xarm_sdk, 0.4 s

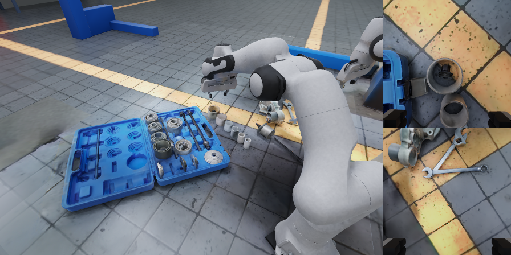R 329 -306 312, -1 1 -100, -1 -100 -1, 78. L 735 150 166, 0 1 -100, -26 -97 -1, 76. Camera -43 746 759, 66 -36 -66, -48 -88 0
right.set_servo_cartesian([329.0, -305.8, 312.0, -179.4, 0.5, -0.5])
right.set_gripper_position(850)
left.set_servo_cartesian([735.3, 149.5, 166.1, -179.7, 0.2, -15.1])
left.set_gripper_position(833)

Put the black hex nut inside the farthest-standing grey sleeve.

finish()
